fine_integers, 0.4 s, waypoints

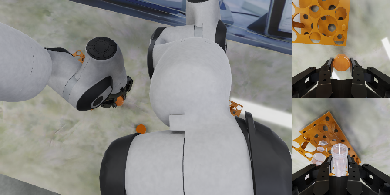R 558 -142 88, -27 -32 -91, 77 -64 -1, 27. L 451 142 44, 1 -1 -100, 87 -49 1, 32. Camera 172 -50 872, 36 12 -93, 31 -95 0
55826,-14171,8843,26271,12375,-5843,2685,45110,14240,4392,27024,15736,24,3198

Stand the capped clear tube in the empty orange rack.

55578,-13988,23199,26848,13237,-4591,44,45111,14244,4384,27019,15738,28,0
